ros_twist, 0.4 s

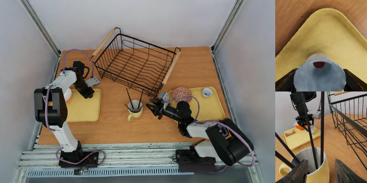R 249 -74 149, 50 86 -10, 83 -51 -23, 35. L 368 292 52, 7 -6 -100, -74 -67 -1, 56. Camera -130 -22 951, 49 1 -87, -2 -100 -2

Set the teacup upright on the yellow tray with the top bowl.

right_twist: {linear: {x: 0.000, y: 0.000, z: 0.002}, angular: {x: -0.01, y: 0.01, z: 0.01}}
right_gripper: {position: 0.035}
left_twist: {linear: {x: -0.001, y: 0.002, z: 0.000}, angular: {x: 0.00, y: 0.01, z: 0.01}}
left_gripper: {position: 0.043}
